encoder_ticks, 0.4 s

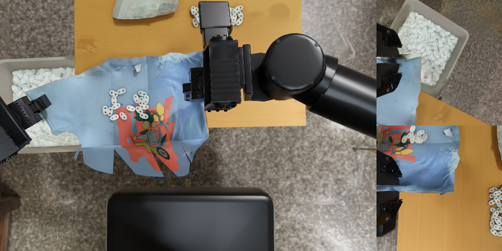R joints -79 -32 87 -97 -163 26 -80, 404 -29 162, 1 9 -100, 3 -100 -9, 9. L joints -67 81 -86 -123 141 9 68, 383 346 128, 25 15 -96, 49 -87 -1, 9. Camera 307 -5 907, 4 1 -100, -1 -100 -1
1150,1682,3035,939,196,2345,1142,9,1282,2973,1065,643,3651,2149,2825,9

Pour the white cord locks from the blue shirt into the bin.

1118,1728,3062,940,173,2298,1169,0,1290,3012,1057,674,3640,2193,2774,0
